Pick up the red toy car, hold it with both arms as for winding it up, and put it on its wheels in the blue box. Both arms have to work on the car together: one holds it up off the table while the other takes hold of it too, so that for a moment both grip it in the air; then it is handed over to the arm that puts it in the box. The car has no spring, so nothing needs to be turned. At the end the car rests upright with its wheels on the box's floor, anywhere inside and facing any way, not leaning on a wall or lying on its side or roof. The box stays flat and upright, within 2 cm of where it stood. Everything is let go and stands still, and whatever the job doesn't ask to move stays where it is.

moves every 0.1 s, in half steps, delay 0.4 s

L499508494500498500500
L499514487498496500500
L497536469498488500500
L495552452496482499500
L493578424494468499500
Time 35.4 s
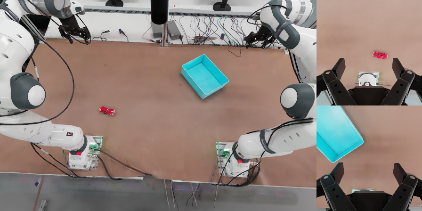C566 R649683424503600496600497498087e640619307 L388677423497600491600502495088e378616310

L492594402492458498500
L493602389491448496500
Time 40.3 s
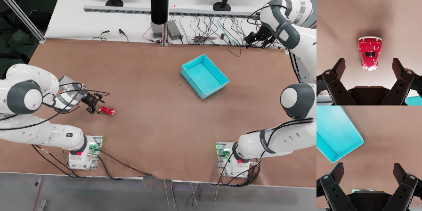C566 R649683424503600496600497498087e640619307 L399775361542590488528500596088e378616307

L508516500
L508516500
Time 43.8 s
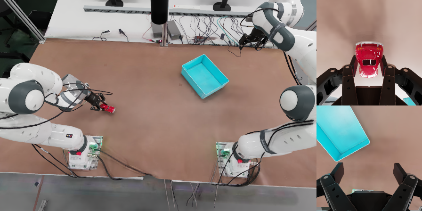C566 R638685423503600498600498507087e638618305 L405771363542590487528501596045e379615304

R360522450516440512500 L648430570495490503490
R363522453518438512500 L658446570495488503490
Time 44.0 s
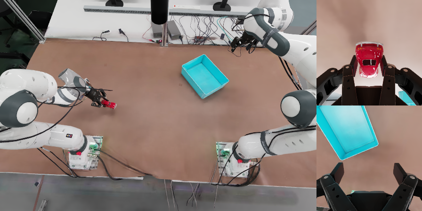C566 R625687421502600501598497519087e636617300 L411760367543589489526499597045e378615294

R365524456517436514500 L666462572494488501490
R365524456515436514500 L671476575494486501490
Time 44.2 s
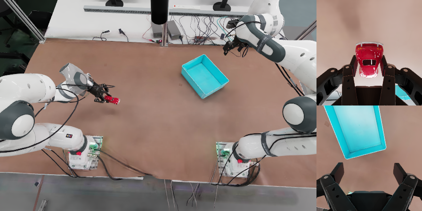C566 R613688418501600505594497533087e635616296 L419751372544589492523498597045e378615287

R365524456513436515500 L679488577494486501490
R364524458512438517500 L683496578494486501490
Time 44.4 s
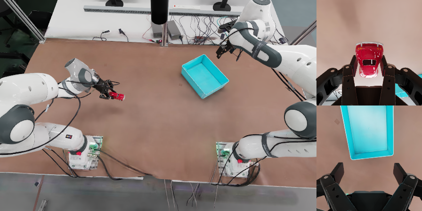C566 R602690415498600508588498547087e635616293 L430745375544590493520497598045e379615287

R363528461512438517500 L686502575494486501490
R363530463510438519500 L686506573494486501490
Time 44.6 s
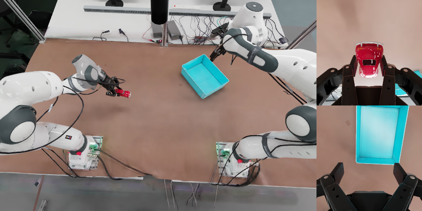C566 R591693412494599511579498561087e634616291 L441741379543590495518497598045e381615289

R358538464508440518500 L681508568494488499490
R353544469508440518500 L678510563496490499490
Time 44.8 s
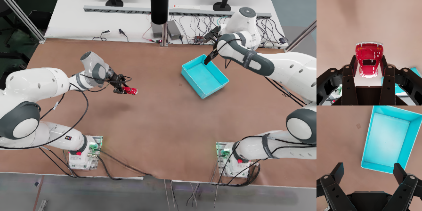C566 R581695409488599512568499573087e634616290 L453739383543590496514497599045e384615294

R350554475506444518500 L660512554496492499490
R347560476504446517500 L647512549496492499490
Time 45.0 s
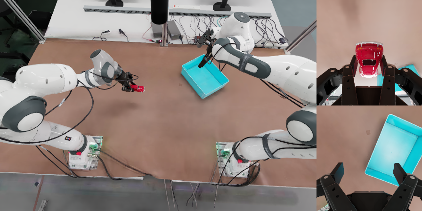C566 R570697406482598513556499583087e633616290 L465738386543590497511498599045e387616301

R352566481503452515500 L621512543496494499490
R357568487501458515500 L604512539
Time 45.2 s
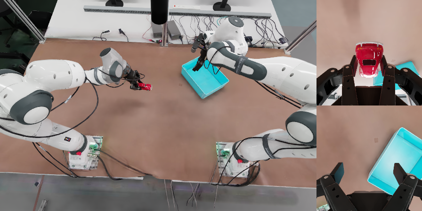C566 R560700402476597511542500591087e632616291 L478737389544590498508498600045e390617308

R371566496501470513500 L576510534
R387566502500480510500 L557510530
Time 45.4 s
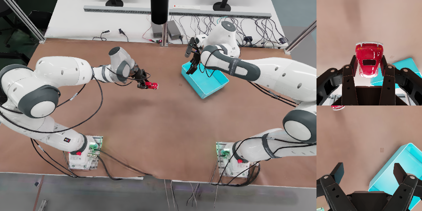C566 R549704400471595509528500596087e630616294 L489737391544590498507499600045e394620314

R412558508501488506500 L537510527
R428552508501494506500 L523510526
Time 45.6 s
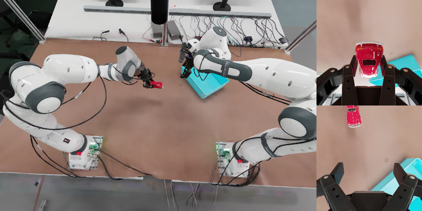C566 R539710397468595505516500599087e627617298 L497738393544590498506499600045e397622319

R450534511501496504500 L517510525
R464522512 L513510524
